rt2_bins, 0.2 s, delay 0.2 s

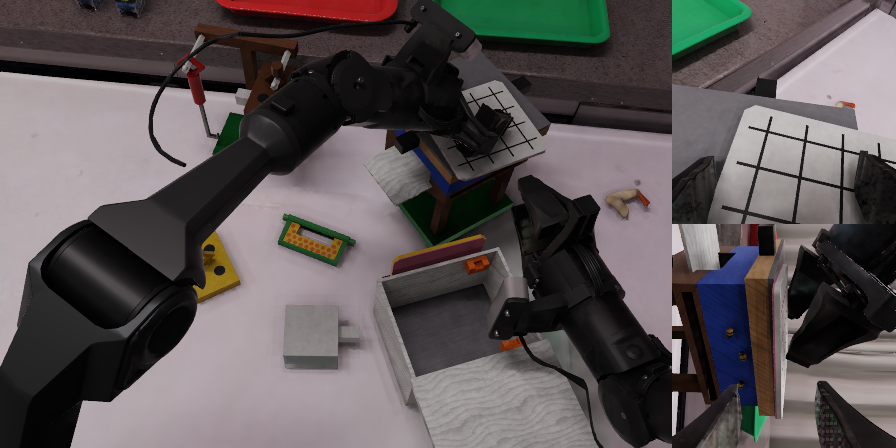R 386 -135 185, 90 43 -9, 9 3 100, 39. L 498 -84 196, 49 -68 -55, -75 -65 14, 74. Camera 2 15 752, 51 6 -86, 11 -99 0

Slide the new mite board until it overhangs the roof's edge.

0 128 128 128 128 128 128 152 128 128 128 128 128 128 65
